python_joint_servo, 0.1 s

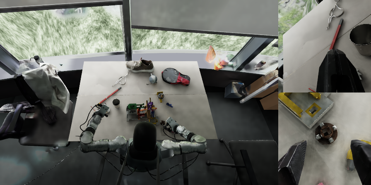R joints -64 -99 106 -22 64 -12 10, 218 -180 46, 46 53 -71, 76 -64 2, 58. L joints -83 117 -111 -14 -63 -19 2, 300 300 158, 90 -12 -42, -34 -80 -49, 0. Camera -92 37 1154, 46 1 -89, 7 -100 2
right.servo_j([-1.125, -1.735, 1.849, -0.391, 1.116, -0.206, 0.169])
right.gripper.move(0.058)
left.servo_j([-1.446, 2.048, -1.941, -0.250, -1.095, -0.325, 0.027])
left.gripper.move(0.000)

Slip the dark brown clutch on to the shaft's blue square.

right.servo_j([-1.122, -1.701, 1.849, -0.373, 1.122, -0.207, 0.155])
left.servo_j([-1.445, 2.047, -1.940, -0.250, -1.096, -0.325, 0.027])
